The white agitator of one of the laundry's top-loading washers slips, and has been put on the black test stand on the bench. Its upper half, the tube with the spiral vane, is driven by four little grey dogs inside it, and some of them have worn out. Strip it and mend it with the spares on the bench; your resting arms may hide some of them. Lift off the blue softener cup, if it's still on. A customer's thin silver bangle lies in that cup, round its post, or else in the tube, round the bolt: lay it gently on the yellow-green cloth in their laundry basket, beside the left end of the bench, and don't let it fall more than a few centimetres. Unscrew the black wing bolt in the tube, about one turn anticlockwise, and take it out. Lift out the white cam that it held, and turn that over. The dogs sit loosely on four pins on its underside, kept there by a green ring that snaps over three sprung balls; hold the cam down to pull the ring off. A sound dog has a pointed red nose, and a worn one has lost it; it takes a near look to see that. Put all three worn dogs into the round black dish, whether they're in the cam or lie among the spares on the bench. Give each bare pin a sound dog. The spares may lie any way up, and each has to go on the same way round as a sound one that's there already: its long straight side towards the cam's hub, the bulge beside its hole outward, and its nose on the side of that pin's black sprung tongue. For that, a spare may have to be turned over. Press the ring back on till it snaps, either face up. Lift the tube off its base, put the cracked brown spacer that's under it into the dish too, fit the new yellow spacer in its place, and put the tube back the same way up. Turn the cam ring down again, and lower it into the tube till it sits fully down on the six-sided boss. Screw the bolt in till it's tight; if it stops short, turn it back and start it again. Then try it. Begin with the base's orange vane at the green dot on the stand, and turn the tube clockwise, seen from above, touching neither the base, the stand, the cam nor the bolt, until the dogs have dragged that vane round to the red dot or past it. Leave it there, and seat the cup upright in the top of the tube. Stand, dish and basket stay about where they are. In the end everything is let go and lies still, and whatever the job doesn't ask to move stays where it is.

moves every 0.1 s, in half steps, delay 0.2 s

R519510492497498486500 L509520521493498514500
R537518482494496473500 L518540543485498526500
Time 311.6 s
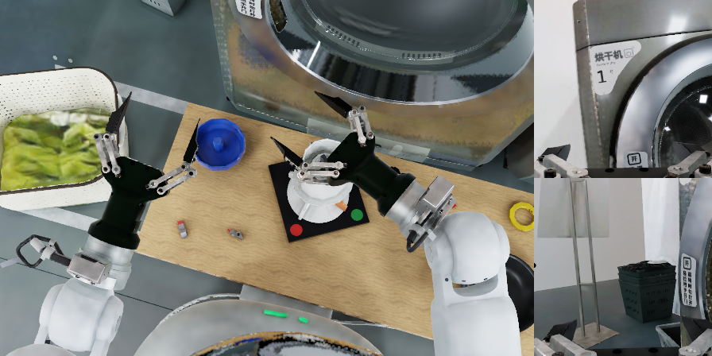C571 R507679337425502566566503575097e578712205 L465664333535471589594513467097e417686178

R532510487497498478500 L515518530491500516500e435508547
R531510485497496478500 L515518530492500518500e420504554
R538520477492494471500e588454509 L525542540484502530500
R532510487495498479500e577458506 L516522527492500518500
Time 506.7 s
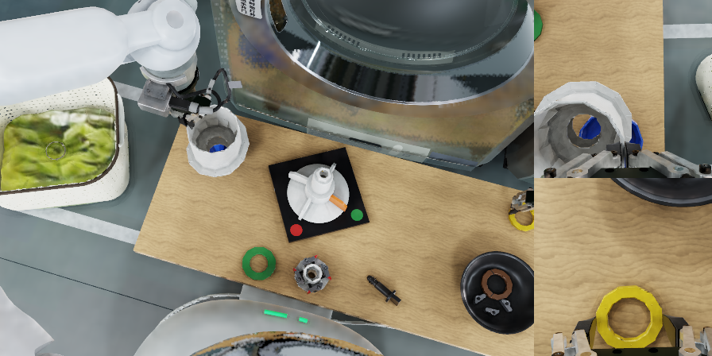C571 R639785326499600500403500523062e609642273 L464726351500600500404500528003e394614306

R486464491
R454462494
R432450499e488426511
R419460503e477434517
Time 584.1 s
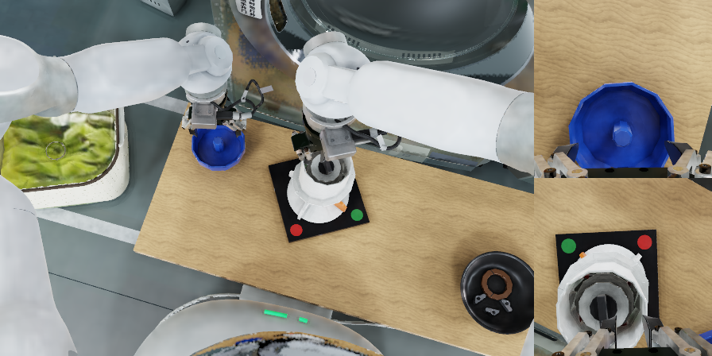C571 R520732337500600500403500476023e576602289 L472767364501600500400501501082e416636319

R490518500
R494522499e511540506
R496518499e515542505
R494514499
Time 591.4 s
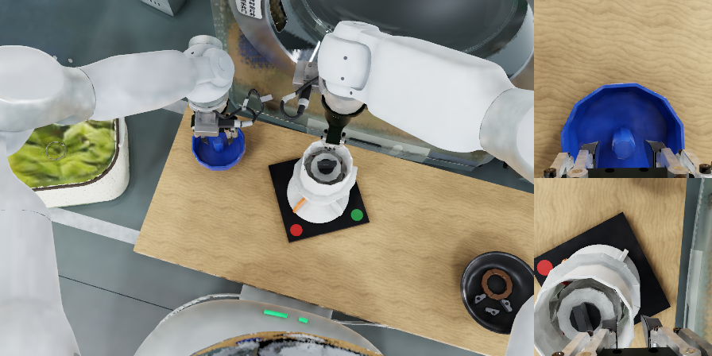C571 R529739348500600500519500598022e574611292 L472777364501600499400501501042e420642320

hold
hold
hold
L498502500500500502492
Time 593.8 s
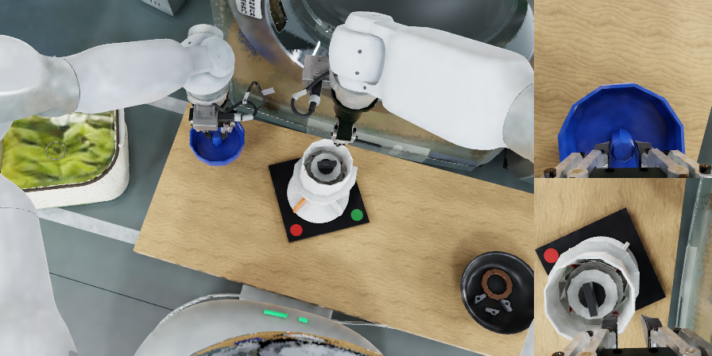C571 R533730346500600501513499599022e577601288 L472765363500600499400500502021e416635319

R559496452498484500500 L538436486
R561500452498484500500 L542434487502506498490
R562500454498482500500 L542436487502506498490
R563498451498482500500 L540436485500504498490
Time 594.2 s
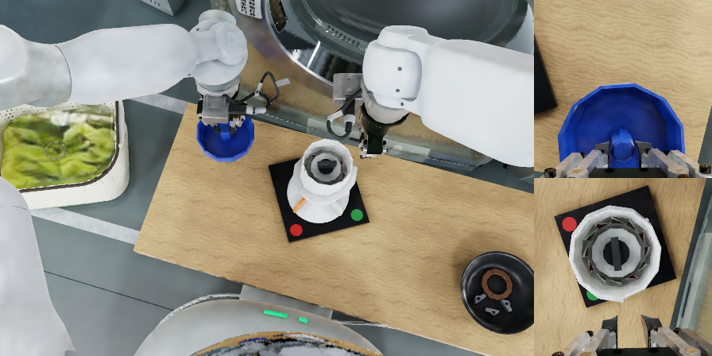C571 R543728339500600501501499600022e585595282 L478753360499600499400499504021e415628319

R561498452498484500500 L540436487502504498490
R561498450498484500500 L542436487502506500490
R561498452498482500500 L542436485500506500490
R559500452498484500500 L542436487e504484501
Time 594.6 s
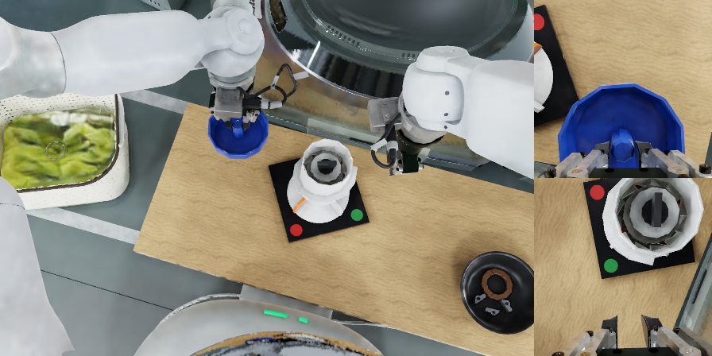C571 R555727331500600501488499599022e593591275 L485741357500600499400500506021e416623319

R559500452500484500500e551496454 L542442487502506498490e506488501
R559498452500482500500e553498452 L549450481502506498490
R557498451498484500500 L547454481502506500490
R557498451498484500500 L557466479502508500490
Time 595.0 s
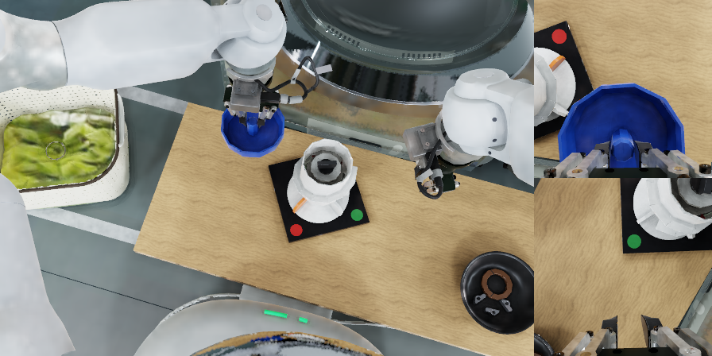C571 R568726323500600501474499596022e601588267 L493730354500600499400500510021e418619320

R559500450498482500500 L560480476500508500490
R559500452498484500500 L561484472500508498490
R532500470498494500500e528504467 L562490476502506498490
R509502486e517508486 L564496474502506500490
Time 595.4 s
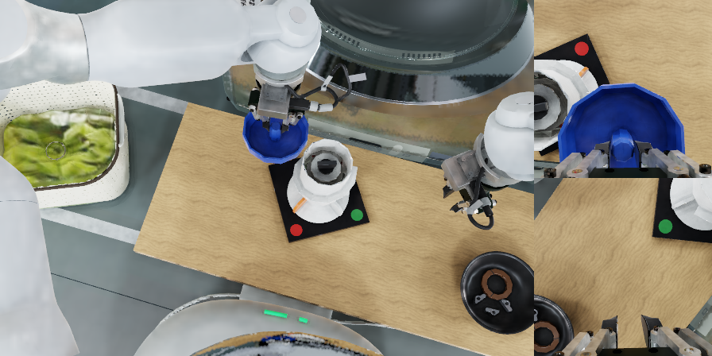C571 R579726315500600501461499592022e608586258 L504725349500600499401500515021e425616321

R497502495 L563498472500508500490
R499502496 L539498483
R499502496 L530498489500504500490
R499502496 L532498487e531486501
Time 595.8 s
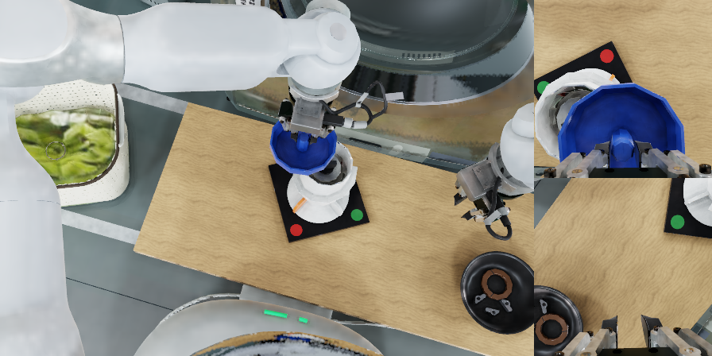C571 R582726312500600501460499591022e611586255 L515724343500600499402500519021e434616323

L535498484e533486501
L525498492502502500490
L520498496
L518498496500502498490
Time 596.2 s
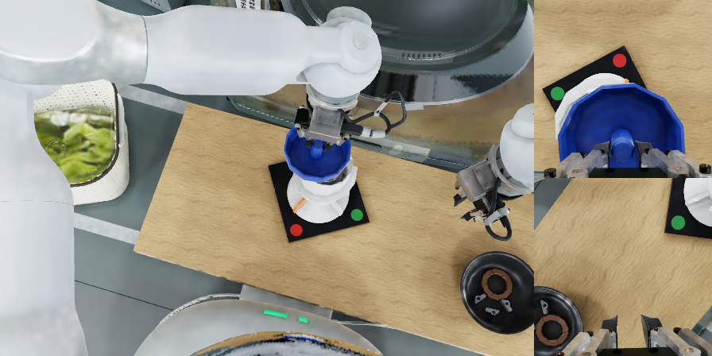C571 R582726312500600500460500591022e611586255 L521724340500600499402500521021e440615324

L518498496
L517498494500502500490
L519498492
L515498495
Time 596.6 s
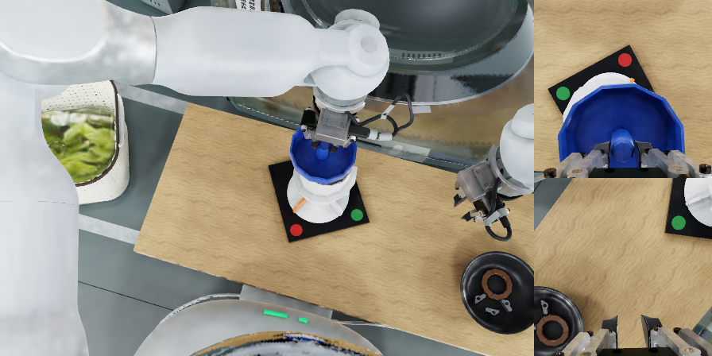C571 R582726312500600500460500591022e611586255 L524724339500600499403500522021e442615324

L510498498
L506496499
L504496499
L504498501
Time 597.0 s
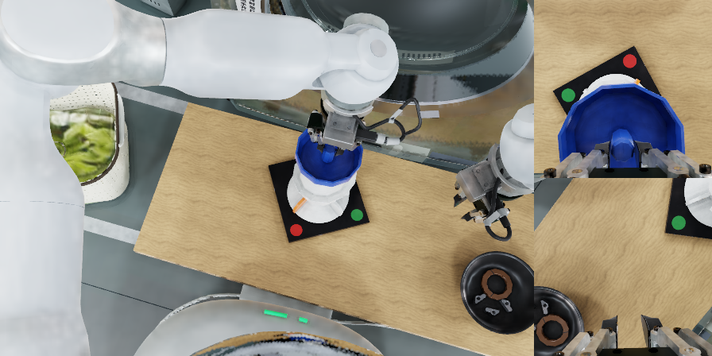C571 R582726312500600500460500591022e611586255 L526725338500600499403500523021e444615324

L504498501
L504496499
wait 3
L500506502
L500512502
L500518502
L498518500
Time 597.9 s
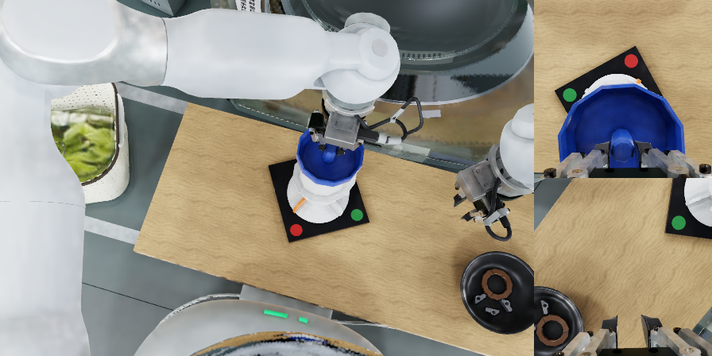C571 R582726312500600500460500591022e611586255 L526725338500600499403500523021e444615324

L498514500
L498514502
L498516502
L498516500
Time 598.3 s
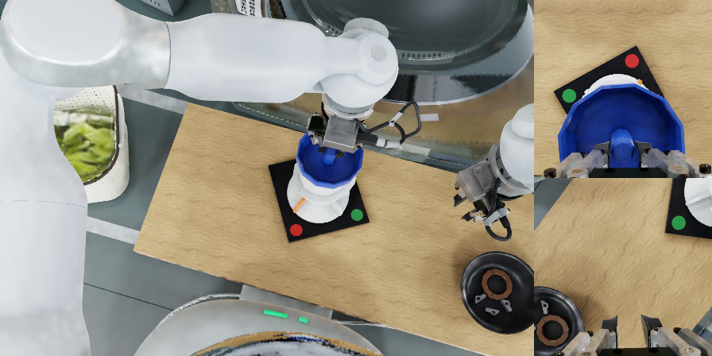C571 R582726312500600500460500591022e611586255 L526727338500600499403500523021e445617324

L498510500
L498504502
hold
hold
